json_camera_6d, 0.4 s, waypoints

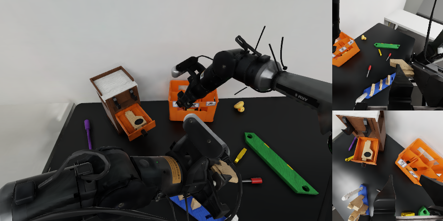R 68 -41 585, -35 30 89, 72 -52 46, 65. L 103 121 346, 75 19 63, 43 58 -69, 28. Camera 628, -4 -65 -76
{"right": {"position": [0.068, -0.041, 0.585], "rotation": [-0.603, -0.797, 0.033, 0.717, -0.523, 0.461], "gripper": 0.065}, "left": {"position": [0.103, 0.121, 0.346], "rotation": [0.501, -0.788, -0.357, 0.427, 0.584, -0.690], "gripper": 0.028}}

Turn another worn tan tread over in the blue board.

{"right": {"position": [0.075, -0.046, 0.572], "rotation": [-0.561, -0.827, 0.037, 0.735, -0.477, 0.481], "gripper": 0.066}, "left": {"position": [0.094, 0.095, 0.328], "rotation": [0.187, -0.943, -0.275, 0.516, 0.333, -0.789], "gripper": 0.023}}
